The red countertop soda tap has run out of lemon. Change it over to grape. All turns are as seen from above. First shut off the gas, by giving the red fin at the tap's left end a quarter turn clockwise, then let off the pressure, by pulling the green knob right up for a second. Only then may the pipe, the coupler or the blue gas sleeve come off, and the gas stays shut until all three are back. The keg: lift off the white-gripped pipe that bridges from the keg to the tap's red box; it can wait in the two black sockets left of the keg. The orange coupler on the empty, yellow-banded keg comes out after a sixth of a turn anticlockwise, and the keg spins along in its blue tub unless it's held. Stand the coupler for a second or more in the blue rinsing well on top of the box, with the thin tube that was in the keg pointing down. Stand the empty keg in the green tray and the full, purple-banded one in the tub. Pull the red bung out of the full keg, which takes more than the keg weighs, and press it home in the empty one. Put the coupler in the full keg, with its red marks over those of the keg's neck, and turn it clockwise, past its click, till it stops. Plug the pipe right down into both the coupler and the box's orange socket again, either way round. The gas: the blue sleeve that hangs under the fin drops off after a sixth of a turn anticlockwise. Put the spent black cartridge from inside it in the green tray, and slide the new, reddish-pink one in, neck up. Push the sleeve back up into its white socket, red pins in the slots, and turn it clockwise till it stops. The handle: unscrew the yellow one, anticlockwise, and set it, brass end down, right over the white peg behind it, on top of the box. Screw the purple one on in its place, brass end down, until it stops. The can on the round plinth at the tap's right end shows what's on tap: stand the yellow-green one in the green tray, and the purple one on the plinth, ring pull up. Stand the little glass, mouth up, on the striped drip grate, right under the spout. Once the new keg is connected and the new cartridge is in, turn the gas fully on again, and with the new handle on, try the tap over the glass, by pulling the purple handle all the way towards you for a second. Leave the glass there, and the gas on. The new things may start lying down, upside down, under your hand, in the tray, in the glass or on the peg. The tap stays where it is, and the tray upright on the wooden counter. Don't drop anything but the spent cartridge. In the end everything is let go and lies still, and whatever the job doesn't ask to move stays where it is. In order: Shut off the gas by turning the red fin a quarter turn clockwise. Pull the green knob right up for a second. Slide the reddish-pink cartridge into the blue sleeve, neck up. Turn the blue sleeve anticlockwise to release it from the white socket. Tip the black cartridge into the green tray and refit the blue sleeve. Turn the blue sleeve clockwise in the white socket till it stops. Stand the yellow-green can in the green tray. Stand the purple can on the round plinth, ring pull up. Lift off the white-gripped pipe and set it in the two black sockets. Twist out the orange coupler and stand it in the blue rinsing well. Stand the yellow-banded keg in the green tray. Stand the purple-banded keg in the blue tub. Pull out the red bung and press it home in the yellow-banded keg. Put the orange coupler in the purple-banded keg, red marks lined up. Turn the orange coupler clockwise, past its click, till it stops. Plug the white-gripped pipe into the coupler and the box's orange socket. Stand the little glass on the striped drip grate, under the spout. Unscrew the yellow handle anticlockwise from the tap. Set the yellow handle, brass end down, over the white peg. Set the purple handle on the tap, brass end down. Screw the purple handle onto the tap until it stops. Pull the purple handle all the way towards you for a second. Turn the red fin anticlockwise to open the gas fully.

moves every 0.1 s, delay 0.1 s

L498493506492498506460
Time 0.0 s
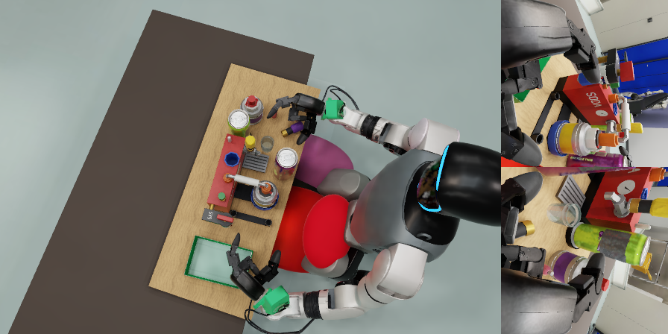C576 R528752341434528430426458553094e599737330 L509745265532508594587538467094e560734231

L496486511484496512460
L492474518473497521460
L487464521466497528461
L483462522463499533473
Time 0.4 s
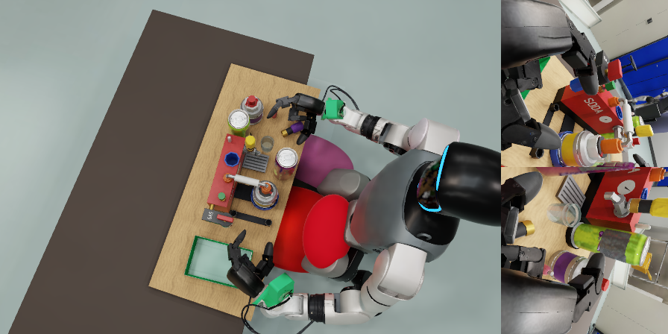C576 R528752341434528430426458553094e599737330 L506738269524539589579545459048e560732227

L481463521463499535484
L480471519464500535493
L480478517465499535500
L483489512469499530500
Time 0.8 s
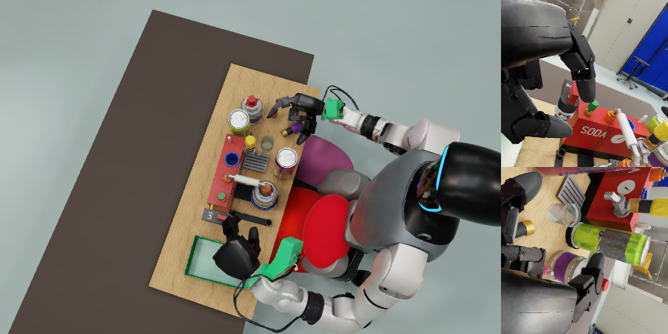C576 R528752341434528430426458553094e599737330 L499727277499579562557551435033e553727224

L486496507474498526500
L490505503481498518500
L493509501487498514500
L495514499493499508500
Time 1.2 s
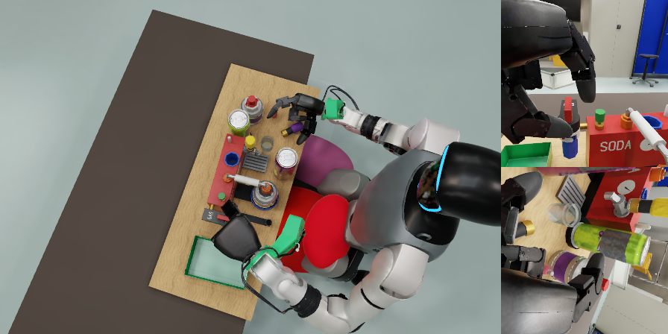C576 R528752341434528430426458553094e599737330 L496729279477589539544545422033e549725224

L496517499497499505500
L496511498
L497504498
L497498498
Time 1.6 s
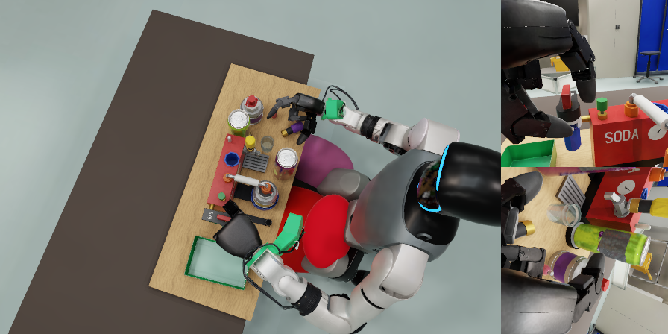C576 R528752341434528430426458553094e599737330 L495733279476590537543544421033e550725224

L497498498
L497497498
L497497498
L497497498
L497497498
L498498499
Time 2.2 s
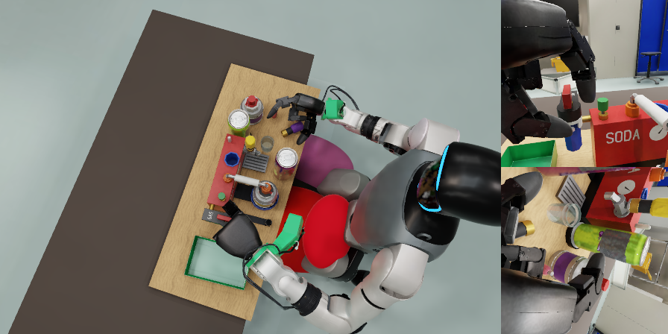C576 R528752341434528430426458553094e599737330 L495733279475590537544544422033e550725224

hold
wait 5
L500498494
L500497487500499500500
L501498485
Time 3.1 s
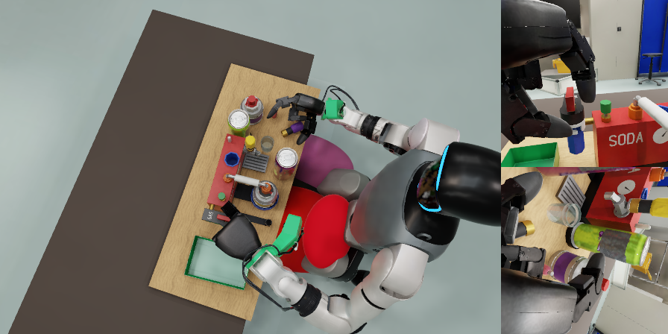C576 R528752341434528430426458553094e599737330 L494733276473590536544544422033e550725224

L502499487
L499499487
L498500487
L497501489
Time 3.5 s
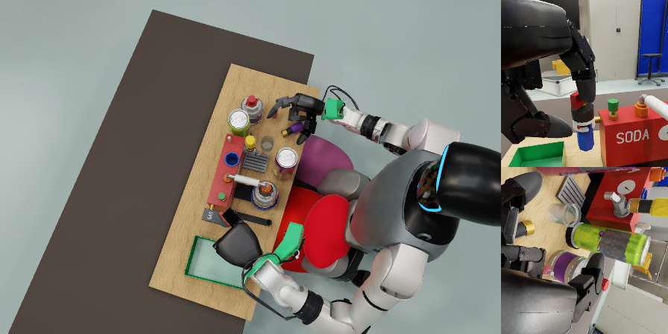C576 R528752341434528430426458553094e599737330 L495732273473589537542545421033e551724221

L495501490
L494502492
L494502493
L495501494
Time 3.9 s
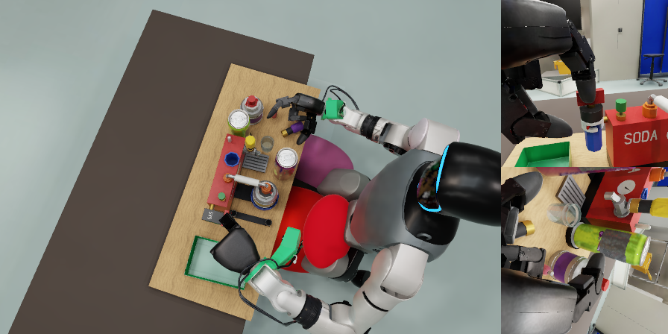C576 R528752341434528430426458553094e599737330 L493732271473589537542545421033e551723221

L494501494
L493501494
L493501494500497499500
L494501494500496499500
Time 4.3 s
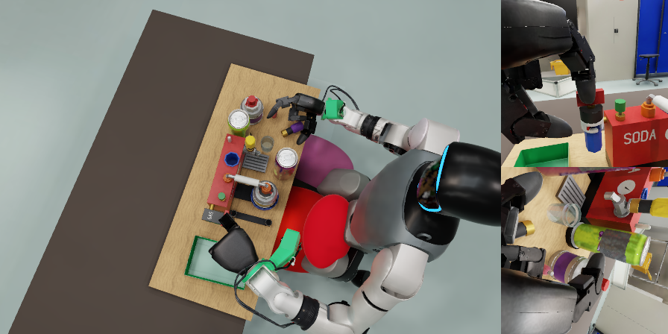C576 R528752341434528430426458553094e599737330 L493732271474589538540545420032e550723221

L494501494500496499500
L494501494500496499500
L494501494500496499500
L494501493500496499500
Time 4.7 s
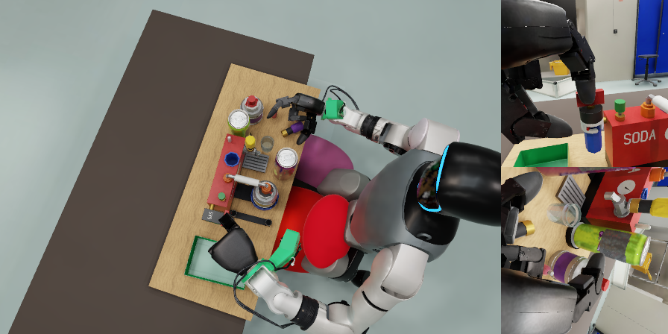C576 R528752341434528430426458553094e599737330 L493732271474589538540545420032e550723221

L494501494500496499500
L494501494500496499500
L494501494500495498500
L499492496500498499500
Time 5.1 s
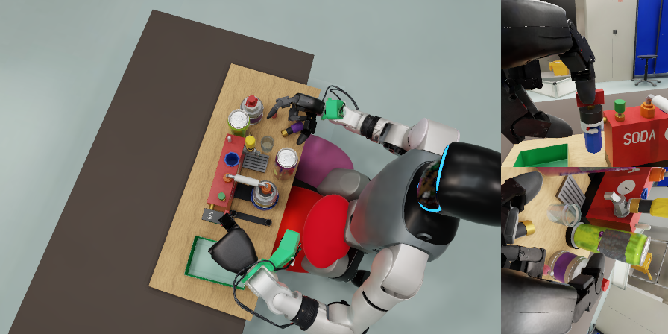C576 R528752341434528430426458553094e599737330 L493732271474589538540546420032e550722221

L504482499500500500500
L504468505497494498500
L505458513494490495500
L499468531484478496500
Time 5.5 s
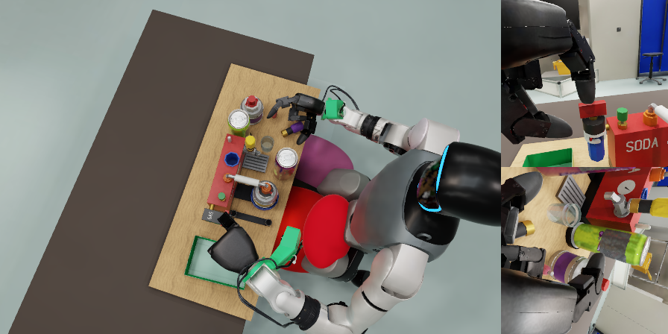C576 R528752341434528430426458553094e599737330 L493722273473591533545542421032e545720225

L494486545474469497500
L487512549468467501500
L482531543466468504500
L481543525466474504500
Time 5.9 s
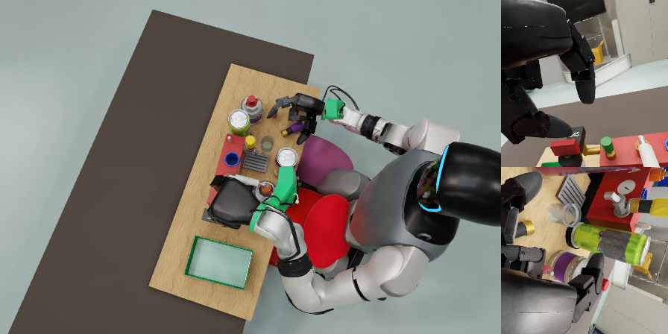C576 R528752341434528430426458553094e599737330 L490720291470595494570518431032e534716242

L482540510467478504500
L486533496477486503500
L490526492486492502500
L492522491494497503500
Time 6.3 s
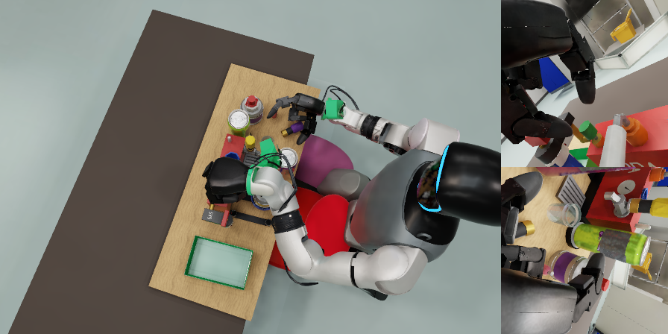C576 R528752341434528430426458553094e599737330 L485733293472588462582501442032e532716255

L494521494497499502500
L497513496
L499505499
hold
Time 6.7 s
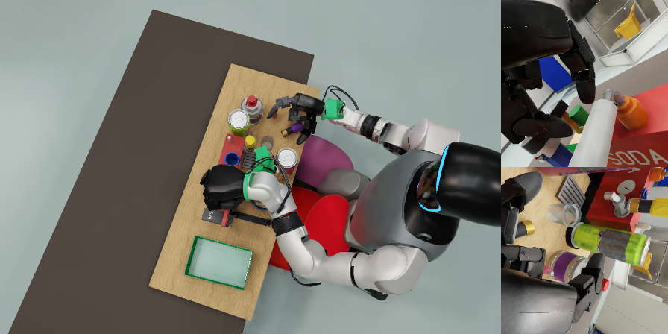C576 R528752341434528430426458553094e599737330 L484738291471587460582501443032e534718255

hold
hold
L501502501499501501469
L502503501499501500469
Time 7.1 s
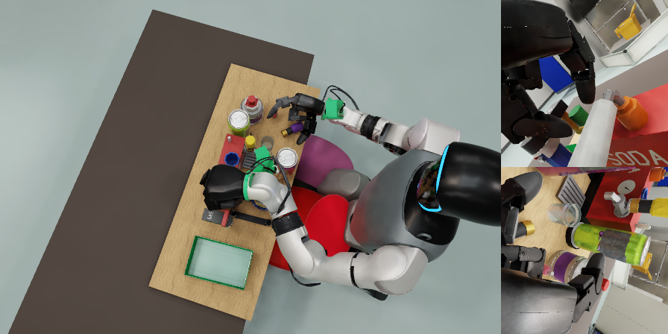C576 R528752341434528430426458553094e599737330 L484738291471587460582501443021e534718255

L501502501499501500481
L501501502499501501487
L501501501499501501487
L500501501499501501487
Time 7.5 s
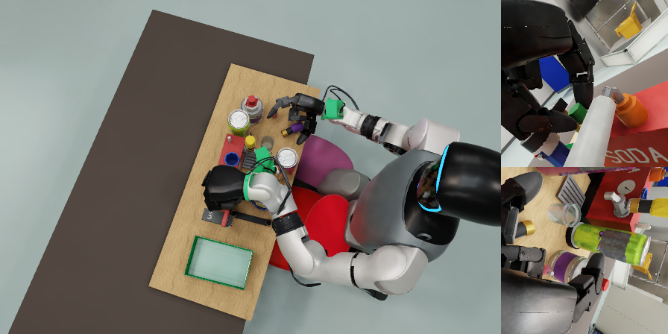C576 R528752341434528430426458553094e599737330 L484739291471587459582501443016e534718255

L500498502
L500495502
L500492502
L500489502
L500491502
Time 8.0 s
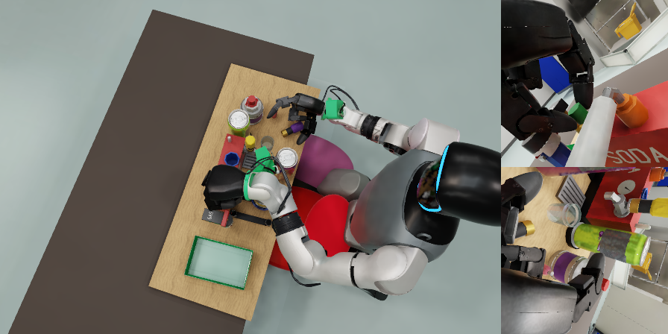C576 R528752341434528430426458553094e599737330 L484738291471586458582500443016e533718255

L500493502
L500495502
L500495502
L500495502
L500495502
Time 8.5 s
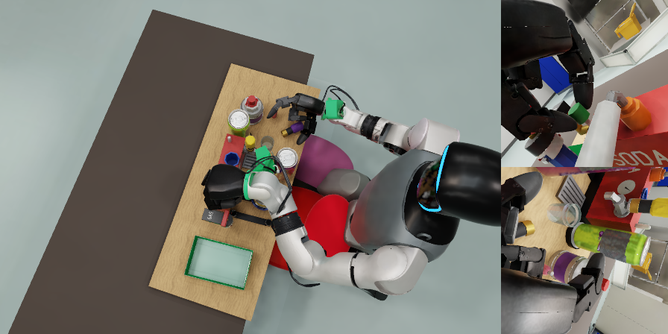C576 R528752341434528430426458553094e599737330 L484737291471586458582500443016e533717255

L500496502
L500497502
L500498502
L499498502
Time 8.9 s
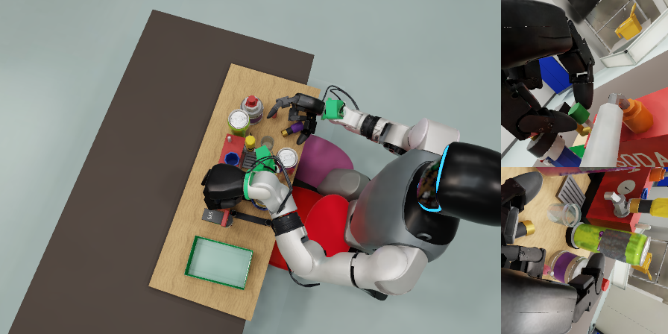C576 R528752341434528430426458553094e599737330 L484736291471586458582500443016e533717255

L499498501
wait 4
R500503510503503492460 L499499501500501500521
R499505521506507484460 L499499501500500500521
R498507533510512471460 L500499501501500500513
R496508541513515464460 L501504497500499498510
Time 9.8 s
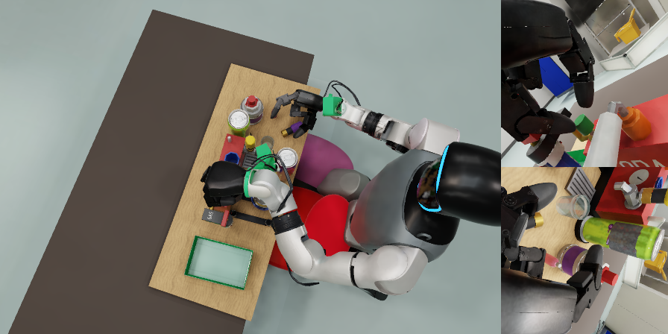C576 R528754348436543437423468555060e600735333 L484735293468586460581503441023e533717256

R498511544514517459471 L501505495499498498508
R500515544514519458483 L501505496499499498507
R500517531512518465493 L503493500500499498506
R499518521511516472500 L506481504500499498505
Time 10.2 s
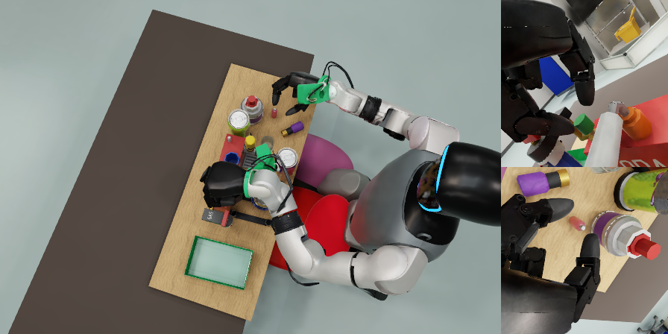C576 R526758362457581459427496568033e596731340 L485734292471587459582500443026e532715255

R500513511507510483500 L510466499515497493505
R502507508504505492500 L512458491530494488505
R502502505502502497500 L516464478542492485505
R500499504 L519474470547491484505
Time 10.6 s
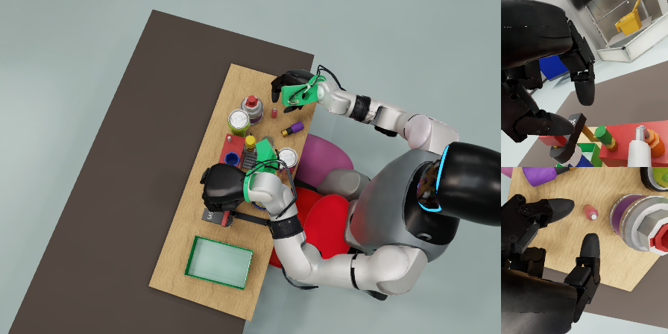C576 R526761363464586464431501572033e592730341 L488723289484597483586505449026e532715250

R500499504 L521483464549490486505
R499498504 L522485464550490487505
R499497503 L524490465549489488505
R499498502 L524493466548487488505
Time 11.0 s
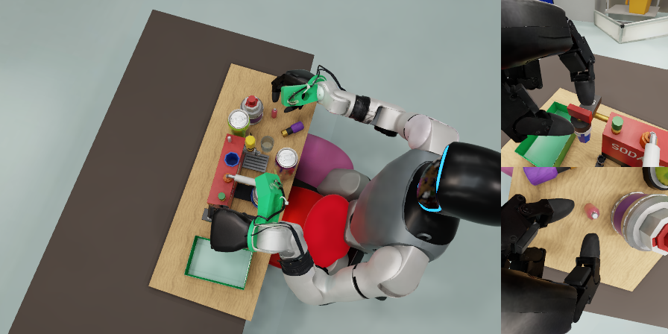C576 R526761363465587465431501573033e591730341 L496721276502592539594511468026e540724239

R500499501 L524503463545486487500
L524511458543486486500
L518515460533489489500
L512514465523492492500
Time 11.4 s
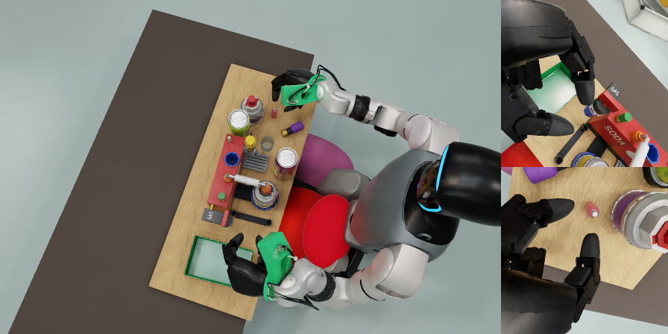C576 R526761364465587466431501573033e591730341 L505726261504556583600502493027e555734236

L506508480511497497500
L503505493504500498500
L502502501
L503503502
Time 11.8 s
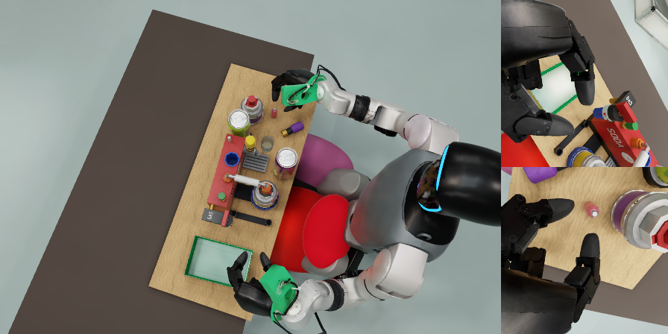C576 R526761364464587466431501573033e591730341 L505727257502550586600501497027e560736236

L503503502
L503503503
L502502503
L501502502
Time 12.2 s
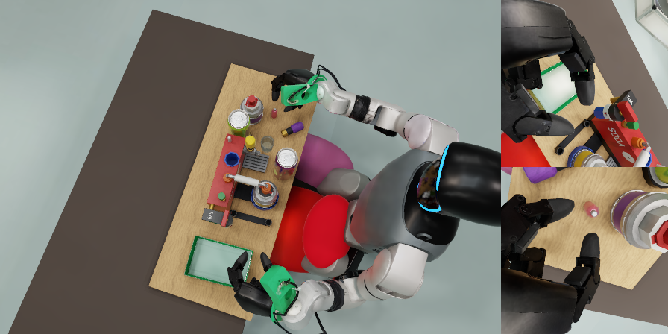C576 R526761364464587466431501573033e591730341 L506727257503550586600500496027e560736236

L501501501
hold
hold
hold
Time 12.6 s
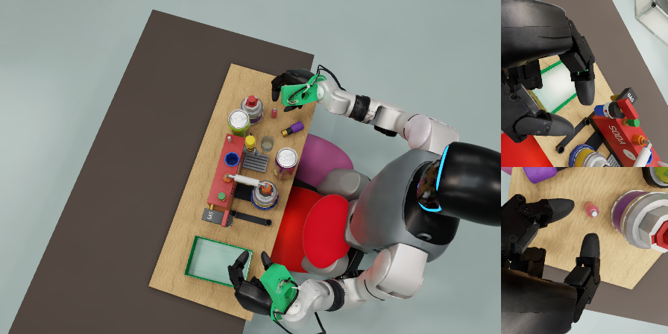C576 R526761364464587466432500573033e591730340 L506728257504551586600500495027e560736236

hold
R496506498
R493510496501501501500
R492513496
R495510497
R496509498
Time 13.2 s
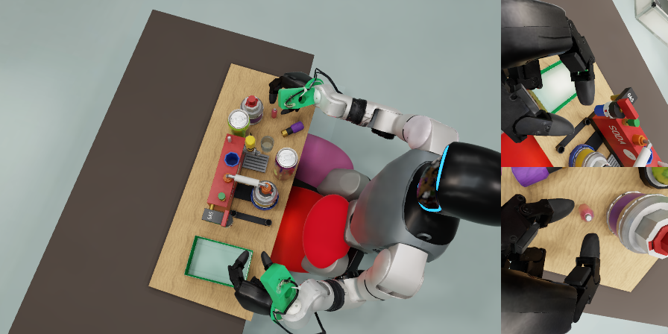C576 R524764363463587467433499574033e589731339 L506728257504551586600500495027e560736236

R497508497
R497509496
R496509495
R496509495
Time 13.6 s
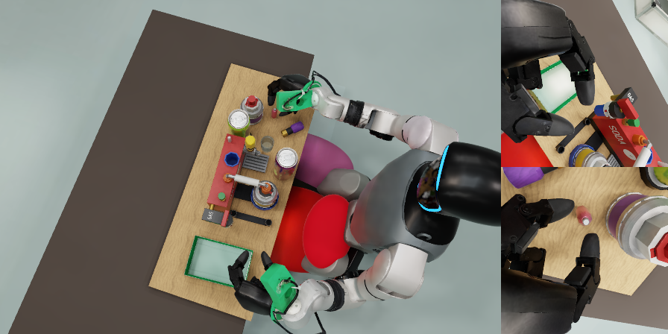C576 R523767362463587467433499574033e588731338 L506728257504551586600500495027e560736236

R496508495
R498506497
R498503497
R499502498
